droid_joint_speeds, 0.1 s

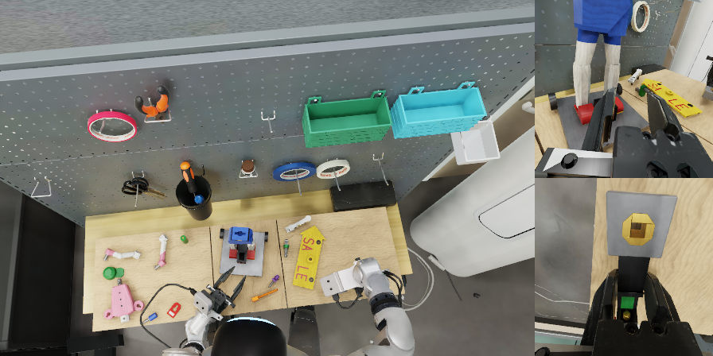R joints -33 -52 46 23 -27 -5 64, 237 -249 78, -2 -1 -100, 94 34 -2, 26. L joints -1 6 -5 58 -15 -71 -41, 225 73 126, 83 -54 9, -55 -84 -1, 34. Camera 75 -10 1257, 36 2 -93, 8 -100 1

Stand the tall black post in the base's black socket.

[-0.03, 0.07, 0.02, 0.12, -0.02, -0.04, -0.02, 1.00, 0.00, 0.00, 0.00, 0.00, 0.00, 0.00, 0.00, 0.57]
